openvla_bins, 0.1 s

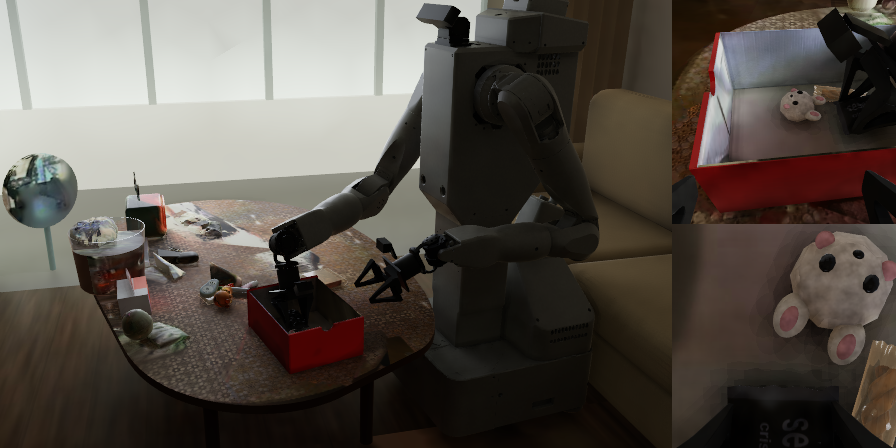R -103 255 1815, 17 98 -3, -89 14 -43, 49. L 75 167 1742, -86 48 -17, -35 -33 88, 89. Camera 892, 0 -94 -34

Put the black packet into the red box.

130 130 128 128 127 128 127 128 128 128 128 128 128 253
